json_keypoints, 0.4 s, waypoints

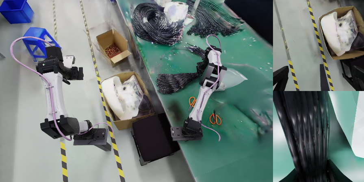R 442 -493 44, -2 -1 -100, -98 -19 3, 28. L 269 358 308, 44 1 -90, 3 -100 0, 90. Camera -195 13 990, 47 -1 -88, -2 -100 0
{"right": {"points": [444.9, -491.6, 163.9, 465.4, -488.6, 43.3, 418.6, -497.9, 44.6]}, "left": {"points": [216.4, 356.2, 415.9, 270.5, 302.8, 308.1, 267.3, 412.4, 308.0]}}

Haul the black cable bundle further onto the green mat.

{"right": {"points": [458.2, -512.9, 171.9, 475.3, -520.1, 53.0, 455.6, -523.1, 52.0]}, "left": {"points": [216.4, 356.2, 415.9, 270.6, 302.8, 308.1, 267.4, 412.4, 308.0]}}
